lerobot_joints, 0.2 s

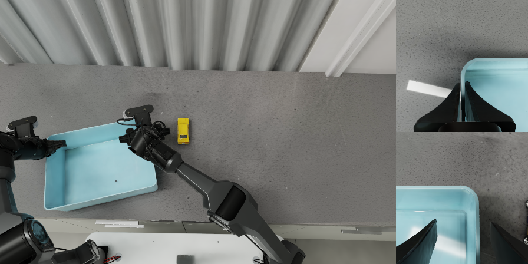R joints 54 132 -130 -22 63 48, 378 144 79, 54 21 -82, 26 -96 -7, 61. L joints 32 85 -66 -18 57 26, 308 435 84, 39 0 -92, 25 -96 11, 4. Camera 9 -37 805, 46 0 -89, 2 -100 1
{"right_j1.pos": 54.5, "right_j2.pos": 132.0, "right_j3.pos": -130.0, "right_j4.pos": -21.9, "right_j5.pos": 63.2, "right_j6.pos": 48.3, "right_grip.pos": 61, "left_j1.pos": 32.3, "left_j2.pos": 85.1, "left_j3.pos": -66.3, "left_j4.pos": -18.0, "left_j5.pos": 56.6, "left_j6.pos": 26.2, "left_grip.pos": 4}

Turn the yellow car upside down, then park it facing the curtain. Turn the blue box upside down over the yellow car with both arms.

{"right_j1.pos": 53.9, "right_j2.pos": 132.5, "right_j3.pos": -130.9, "right_j4.pos": -21.7, "right_j5.pos": 62.9, "right_j6.pos": 48.0, "right_grip.pos": 62, "left_j1.pos": 32.3, "left_j2.pos": 85.1, "left_j3.pos": -66.3, "left_j4.pos": -18.0, "left_j5.pos": 56.6, "left_j6.pos": 26.2, "left_grip.pos": 0}
